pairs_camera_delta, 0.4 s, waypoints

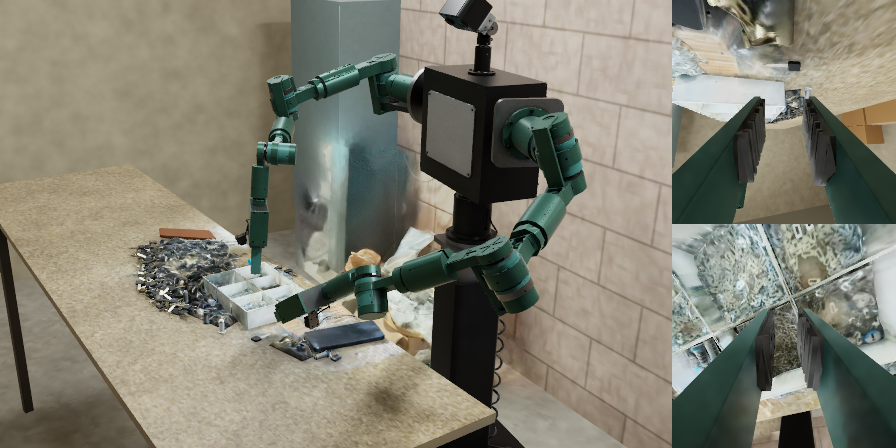R -205 111 1966, -7 97 23, -13 -24 96, 16. L -112 197 1700, -59 35 73, -71 23 -67, 26. Camera 862, 0 -94 -34

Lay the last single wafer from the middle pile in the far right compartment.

R: position x=+75 y=+0 z=+14 rotation rx=+2.4 ry=+25.4 rz=+3.9 grip=+1 | L: position x=+0 y=+0 z=+0 grip=+1
